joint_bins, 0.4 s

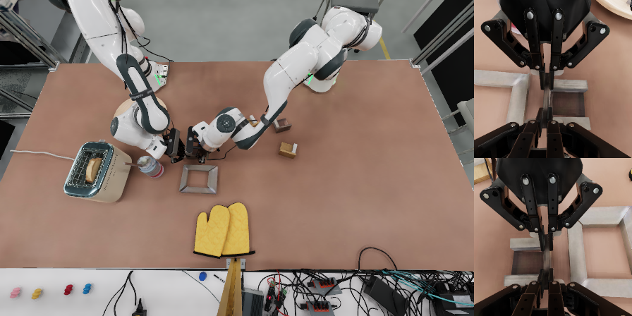R joints 38 22 -15 -128 68 143 -122, 484 -234 57, -1 52 -85, 100 -2 -2, 10. L joints -40 62 -20 -67 -2 147 46, 485 -178 59, -2 -47 -88, -100 1 2, 9. Camera 828 28 931, -35 -1 -94, 0 100 -1

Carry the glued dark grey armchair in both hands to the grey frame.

128 128 128 128 128 128 128 1 128 128 128 128 128 128 128 0
